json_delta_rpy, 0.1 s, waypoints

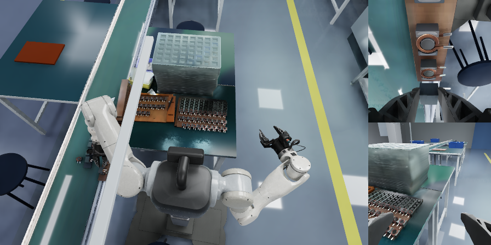R 355 -410 259, 90 35 -26, 36 -93 -1, 82. L 133 471 70, -61 -1 -79, 1 -100 0, 21. Camera -195 -9 1243, 49 3 -87, 9 -100 2

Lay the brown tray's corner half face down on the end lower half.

{"left": {"position": {"x": -0.4, "y": 1.1, "z": -9.5}, "rotation": {"roll": 0.3, "pitch": 0.4, "yaw": -0.1}, "grip": 0.11}}
